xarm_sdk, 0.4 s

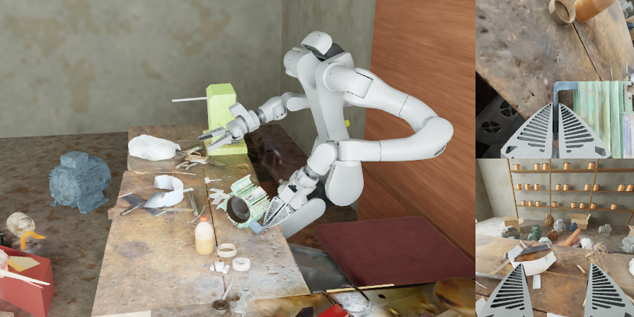R 354 -266 168, 93 -2 -37, -1 -100 3, 119. L 277 217 26, 44 -35 -83, 49 -68 55, 7. Camera 923 1685 844, -32 -88 -34, -94 34 0
right.set_servo_cartesian([353.8, -266.4, 167.7, 175.9, -68.1, 3.2])
right.set_gripper_position(842)
left.set_servo_cartesian([277.3, 217.5, 25.8, 146.5, -7.5, 40.4])
left.set_gripper_position(49)

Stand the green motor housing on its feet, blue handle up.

left.set_servo_cartesian([272.2, 223.8, 39.6, 146.5, -7.4, 40.2])
left.set_gripper_position(0)
